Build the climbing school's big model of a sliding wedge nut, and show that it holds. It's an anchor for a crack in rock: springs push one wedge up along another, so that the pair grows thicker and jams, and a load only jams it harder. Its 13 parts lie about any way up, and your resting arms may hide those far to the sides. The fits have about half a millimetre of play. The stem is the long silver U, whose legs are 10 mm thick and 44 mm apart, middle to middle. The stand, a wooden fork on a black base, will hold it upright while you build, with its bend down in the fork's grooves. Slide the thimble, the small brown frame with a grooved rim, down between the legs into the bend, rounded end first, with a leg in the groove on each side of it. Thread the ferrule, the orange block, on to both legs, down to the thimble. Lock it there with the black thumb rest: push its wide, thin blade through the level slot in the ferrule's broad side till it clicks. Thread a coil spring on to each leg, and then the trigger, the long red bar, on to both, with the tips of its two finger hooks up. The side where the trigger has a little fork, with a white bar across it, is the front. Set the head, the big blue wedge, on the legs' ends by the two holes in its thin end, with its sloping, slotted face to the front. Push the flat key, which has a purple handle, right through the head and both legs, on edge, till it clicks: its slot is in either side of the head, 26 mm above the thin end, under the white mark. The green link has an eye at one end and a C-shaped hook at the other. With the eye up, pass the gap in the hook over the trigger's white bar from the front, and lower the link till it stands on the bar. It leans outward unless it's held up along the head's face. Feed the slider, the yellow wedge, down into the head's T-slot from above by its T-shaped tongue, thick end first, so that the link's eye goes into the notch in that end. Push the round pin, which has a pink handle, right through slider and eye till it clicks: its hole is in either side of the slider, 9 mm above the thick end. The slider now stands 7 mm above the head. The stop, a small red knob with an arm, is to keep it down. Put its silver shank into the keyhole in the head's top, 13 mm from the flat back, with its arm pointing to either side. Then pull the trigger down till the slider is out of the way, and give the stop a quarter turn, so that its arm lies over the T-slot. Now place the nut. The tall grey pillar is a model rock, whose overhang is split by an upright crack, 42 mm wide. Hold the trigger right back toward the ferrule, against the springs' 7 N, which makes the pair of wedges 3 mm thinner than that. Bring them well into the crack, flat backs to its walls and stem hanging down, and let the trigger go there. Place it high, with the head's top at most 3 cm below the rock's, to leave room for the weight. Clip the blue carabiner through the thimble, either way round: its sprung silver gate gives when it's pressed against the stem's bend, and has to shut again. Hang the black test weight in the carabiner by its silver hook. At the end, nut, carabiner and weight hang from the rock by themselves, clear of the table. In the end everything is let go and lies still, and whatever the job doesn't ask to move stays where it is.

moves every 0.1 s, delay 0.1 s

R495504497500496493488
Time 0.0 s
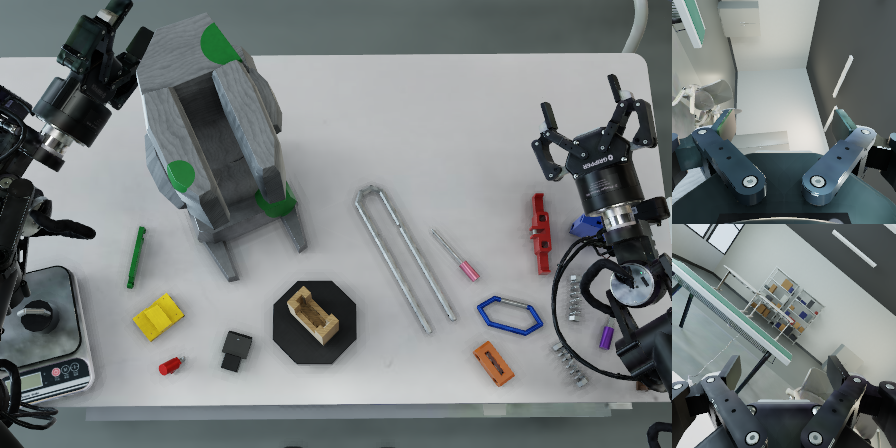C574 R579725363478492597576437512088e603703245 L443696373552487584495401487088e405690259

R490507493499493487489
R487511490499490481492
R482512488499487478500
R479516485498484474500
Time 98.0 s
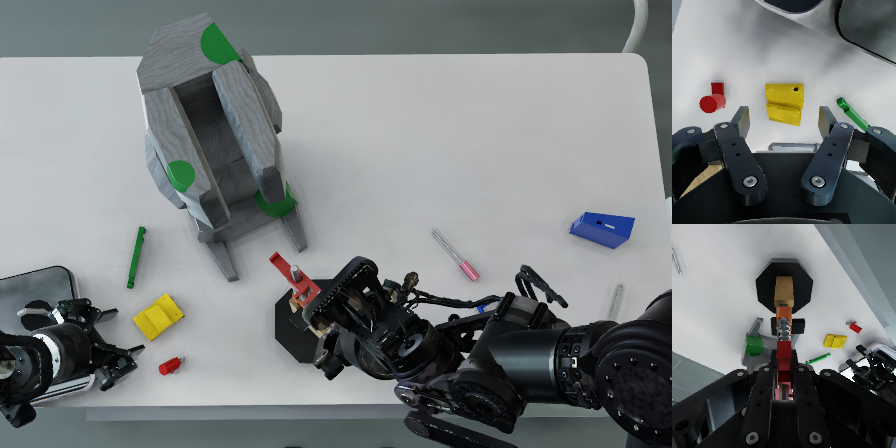C574 R501735287471591530431501428015e556626262 L422785289539587531437500578066e385684229

R499501499500500500510
hold
hold
hold
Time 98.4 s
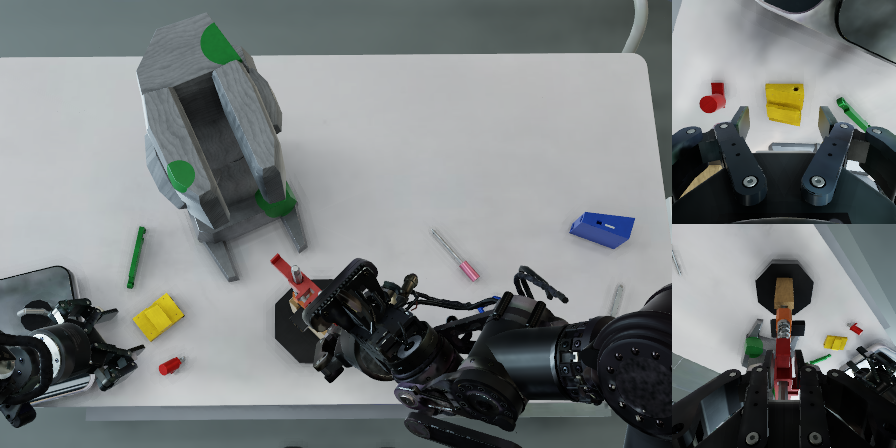C574 R501735286470591530431501428025e558626263 L422785289539587531437500578066e385684229

R504488496
R508476493
R517478498497506501500
R524485503494513503500
R532499507490522506500
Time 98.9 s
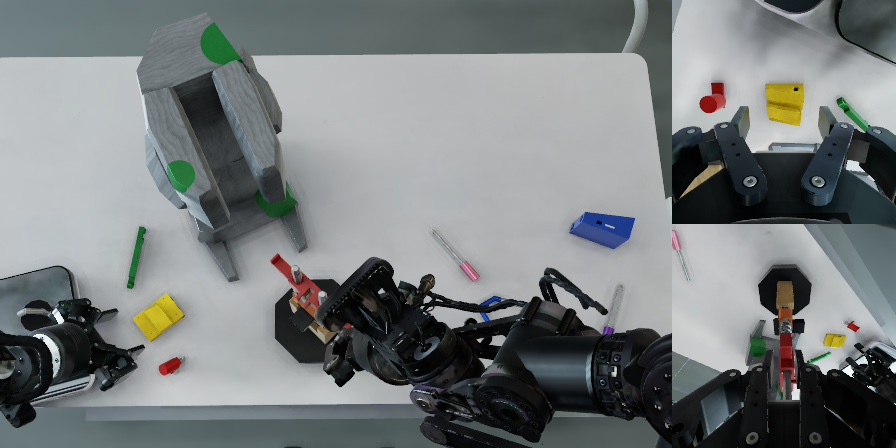C574 R507728285472592528425497434025e566624260 L422785289539587531437500578066e385684229

R536509509487527508500
R535516508485529509540
R531516507485530511540e532513502
R528515508486531512540e531514501
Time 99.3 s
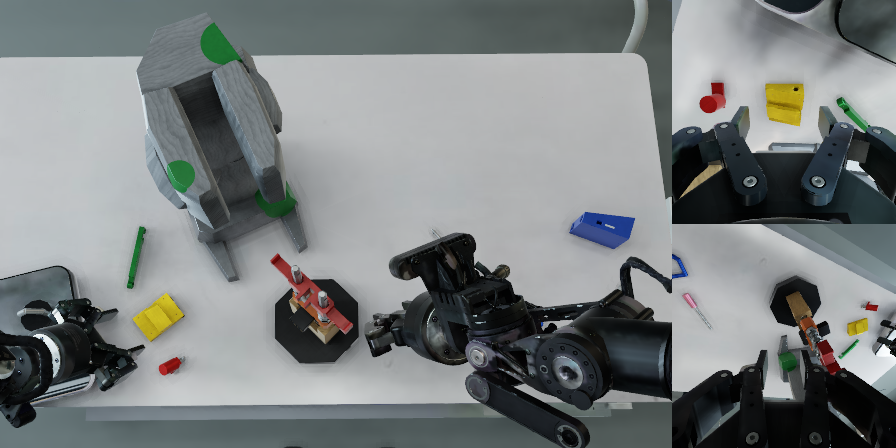C574 R520733287469593521408476470056e579627260 L422785289539587531437500578066e385684229

R527515508487531512531
R524516507488531512519
R524517507489531512508
R523518507489531512500
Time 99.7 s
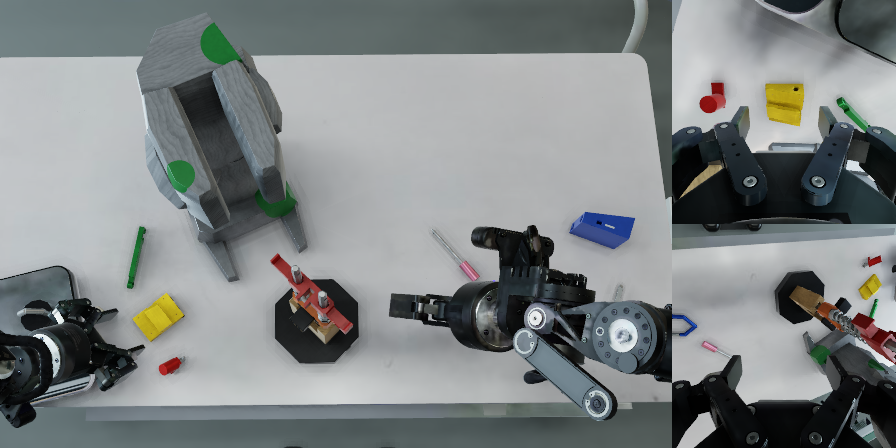C574 R530739290462590521411458517087e591634260 L422785289539587531437500578066e385684229

R524519508489531511500
R524520508490532510500
R525521508490532510500
R526523507491532510500
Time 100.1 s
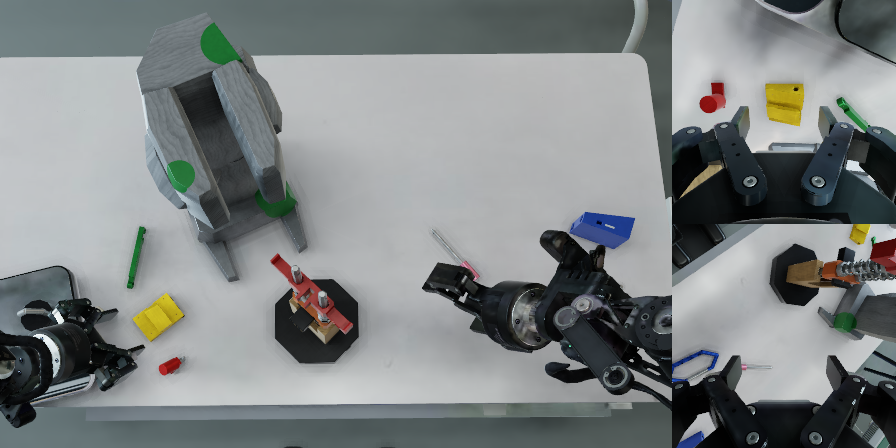C574 R538746294458587526436451559087e600642258 L422785289539587531437500578066e385684229

R527523508491533510500
R526524506491533509500
R526524508492533509500
R525525507492532509500
